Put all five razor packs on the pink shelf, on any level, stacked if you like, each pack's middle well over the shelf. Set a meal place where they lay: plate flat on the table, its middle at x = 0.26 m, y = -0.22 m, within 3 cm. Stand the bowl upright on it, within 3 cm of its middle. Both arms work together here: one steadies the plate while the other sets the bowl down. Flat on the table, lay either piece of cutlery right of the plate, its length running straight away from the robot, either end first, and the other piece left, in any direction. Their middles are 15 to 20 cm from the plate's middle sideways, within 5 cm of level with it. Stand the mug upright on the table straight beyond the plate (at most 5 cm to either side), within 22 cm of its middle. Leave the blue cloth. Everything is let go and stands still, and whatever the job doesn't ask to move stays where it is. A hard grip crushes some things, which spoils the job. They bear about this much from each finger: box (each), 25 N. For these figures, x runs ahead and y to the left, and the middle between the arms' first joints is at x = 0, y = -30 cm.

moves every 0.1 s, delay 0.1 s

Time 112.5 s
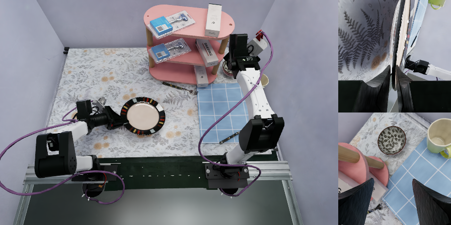C563 R586682407550558565565525428059 L457728354579543543538410520008

R535567532492519516490 L512526456480510484494
R532560531494518515490 L511530455479508486494
R529555526493517513490 L510532453478507487514
R528554523492516512494 L509536452475505490500
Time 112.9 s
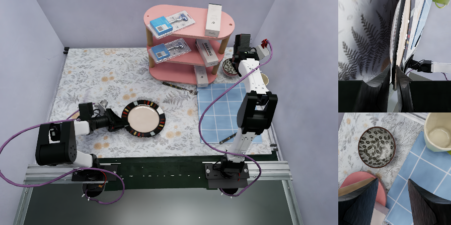C563 R598704419551570549546526415045 L457734354580542542538409519008

R524547518492514510500 L509535450473505491500
R520541511492511509500 L509531450473505491490
R513530502493508507500 L507521465482504493489
R508519497495506505500 L504514478489503496492
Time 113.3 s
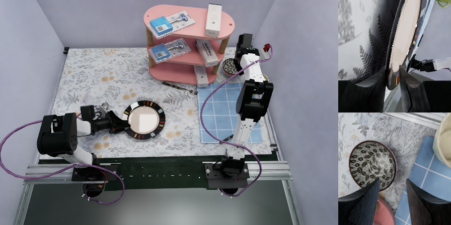C563 R606718428550577540532526409041 L457740353581542541537409520014

R504510494496504503500 L502509487495502497500
R501506494497502501500 L501507493496501498500
R501505495497501501500 L502508487492501497491
R500506495497501500500 L504511481488502496491
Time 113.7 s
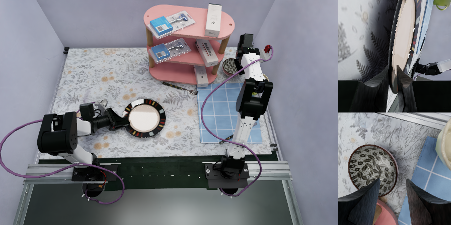C563 R607720429549578538529527408041 L456738358579539547540409509009

R500506495497501500500 L505515474483503495493
R501506495497501500500 L506518471481503495494
R501506495497501500500 L506518470481503495494
R501506495497501500500 L506518471481503495494
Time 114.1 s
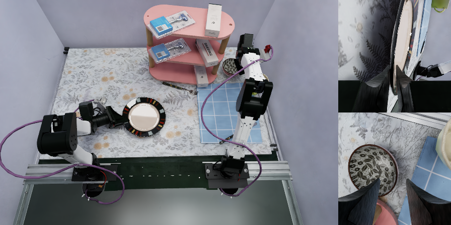C563 R607720429549578538529527408041 L455737360578538549541409506008

R501506495497501500500 L506518471481504495494
R501505495497501500500 L505517471481503495494
R501504495 L505516472483504495494
R501502496 L505513474485503496494
R501500497 L505512476487503497494
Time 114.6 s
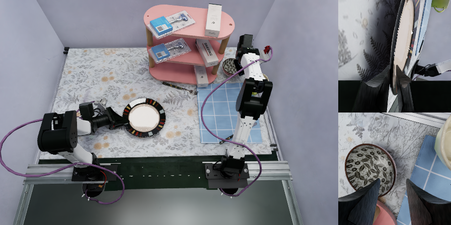C563 R607721429549579537529525408041 L456738359579538547538408510008

L504511478488502498494
L503510483489501499494
L501508487491500500494
L501507491492500500493
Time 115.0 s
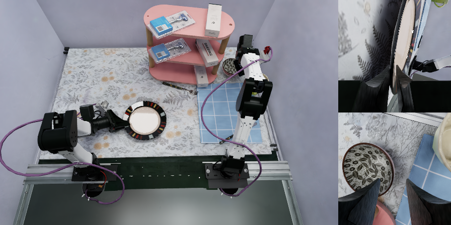C563 R606722428549580536529524407041 L457739355582538543536408513008

L500507493493499501493
L500506495495499501493
L499505497496499501493
L499504499497499501493
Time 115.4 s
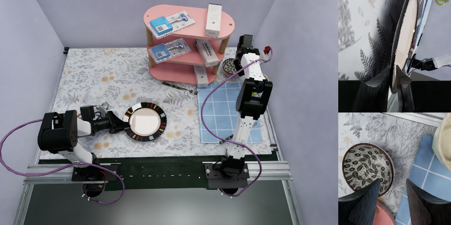C563 R607721428549579536529524407041 L457740354582539541536408516008

L499503500
L499503500
L499503500
L499503501
L499503501
R502503507502500500500 L499503501
R504508513504500500500 L499502501
R504516516503500500500 L499502501
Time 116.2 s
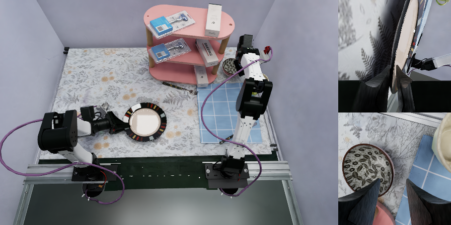C563 R607721428549579536529524407041 L457740353582540541536408517008

R504525517 L499502501
R502530514 L499502501
R500531510501500500500 L499502501
R500524507
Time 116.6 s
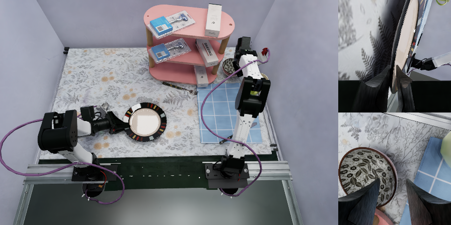C563 R607728432549579536529525407041 L457740353582540541536408517008

R499521503499500500500
R499518501
R498515499
R498510500
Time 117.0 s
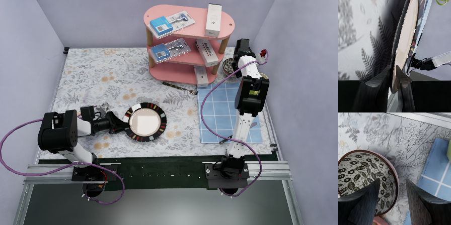C563 R608732433550579536528525407041 L457740353582540541536408518008

R498506500
R498505500
R498505500
R499505500
R499505500
R499505499
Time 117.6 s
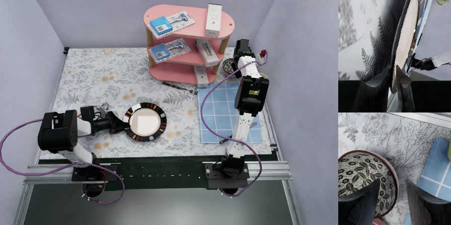C563 R608732433550579536528525407041 L457740353582540541536408518008

R499506498
R500505498499500500460
R500504498499500500460
R500501499500500500474
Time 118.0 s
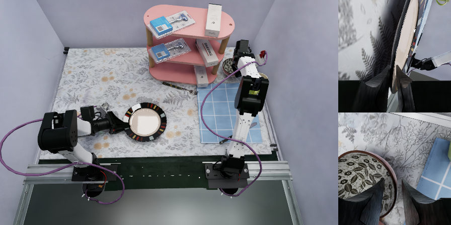C563 R608734433550579536528524407017 L457740353582540541536408518008

R500499500500499500494
R499499500500499500494
R499499500500499500494
R499493500
R499487499
R499477499
R499467500
R499461500
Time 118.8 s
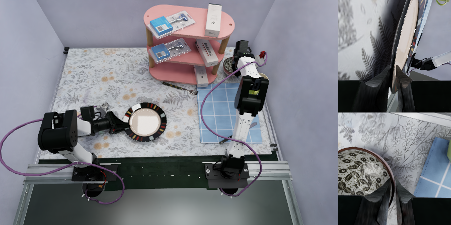C563 R608734432550579535528523407007 L457740353582540541536408518008

R500457503
R500464505504500500494
R500473503503500500494
R500478503503500500494
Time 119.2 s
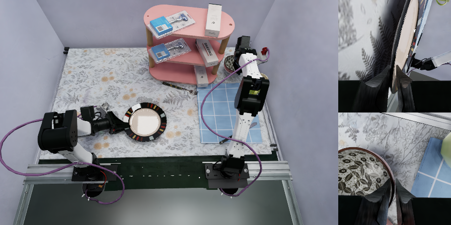C563 R608728432550580533528521406007 L457740353582540541536408518008

R500478505504500500494
R500477507506500500494
R500476508506500500494
R500478508506500500494
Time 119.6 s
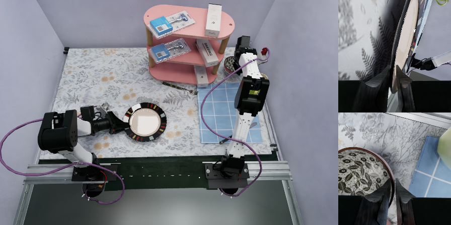C563 R607728431549581532528520406007 L457740353582540541536408518008

R500481507505500500494
R500487504504500500494
R499492500
R499494499
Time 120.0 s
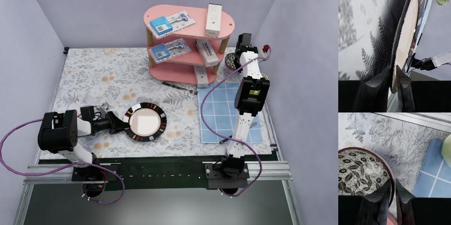C563 R608724433550579535528523407007 L457740353582540541536408518008

R499494500
R499495499
R499497499
hold
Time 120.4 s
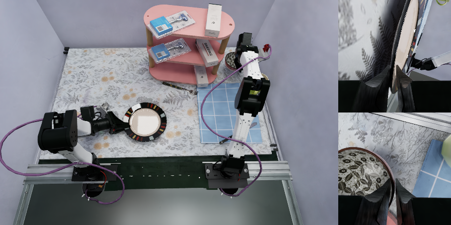C563 R608723433550579536528524407007 L457740353582540541536408518008

R499503500
R500505500
R500505501
R500505501
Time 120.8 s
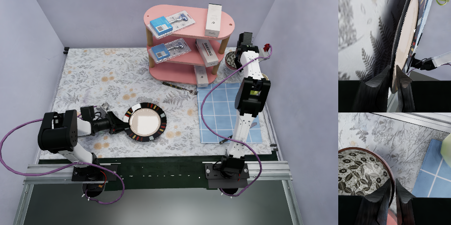C563 R608722433550579536528525407007 L457740353582540541536408518008

R500503501
R500503501
R500503501
R500503501
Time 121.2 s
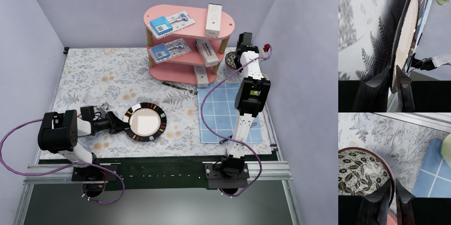C563 R608722433550579536528525407007 L457740353582540541536408518008

R500502500
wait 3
R499500493
R498497485
R496490468
R494476455
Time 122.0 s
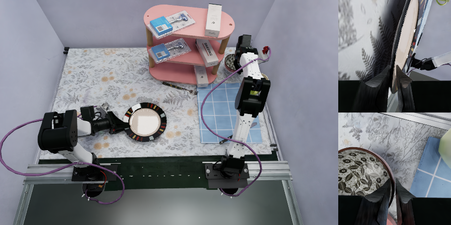C563 R607726430549580533528522406007 L457740353582540541536408518008

R490460443504499499494
R487453438506498499494
R475458435505495499494
R465469432502493500494
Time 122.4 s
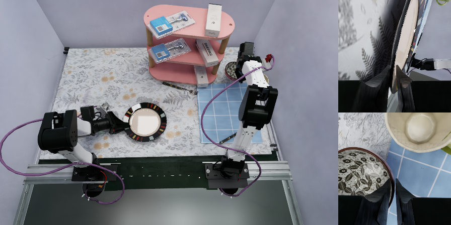C563 R604718410549580534528522407007 L457740353582540541536408518008

R453483435499491499494
R443491439496489499494
R440497441495488499494
R442499441495489497494
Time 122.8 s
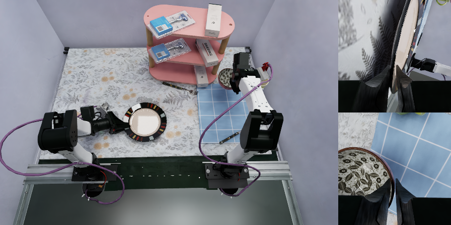C563 R588709391544579542538526411007 L457740353582540541536408518008

R444501442495490496494
R444502445495490495494
R442506451496490495494
R441510454496490494494
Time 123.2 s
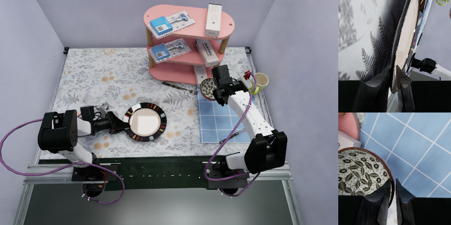C563 R565707375535579550553527420007 L457740353582540541536408518009

R439514461497490493494
R438514468498490493494
R437518478499491493494
R435521486500491493494
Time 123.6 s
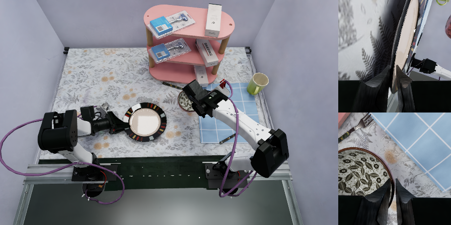C563 R540710362525580555568527432007 L457740353582540541536408518009

R432520494502491494494
R429518499504491496494
R430518502505491497494
R431518504505491497494
